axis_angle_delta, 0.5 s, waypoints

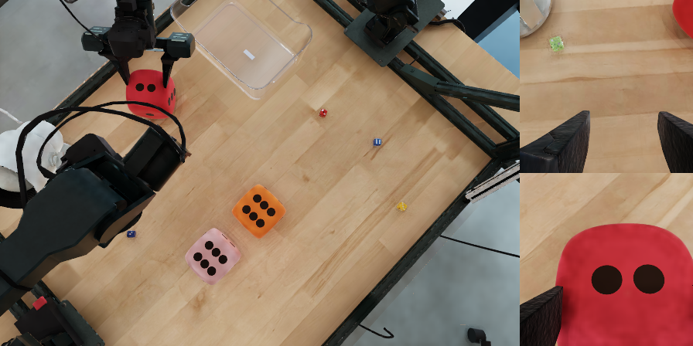R 242 -15 97, -44 53 -72, 75 66 4, 67. L 112 120 148, 47 -4 -88, -8 -100 0, 37. Camera -105 21 705, 11 -10 -99, -71 -71 0

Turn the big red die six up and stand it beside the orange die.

right position: -8.8 -3.2 5.9; rotation: 0.26 -0.79 0.56 36.9; gripper: 6.0
left position: 0.0 0.0 0.0; gripper: 3.6
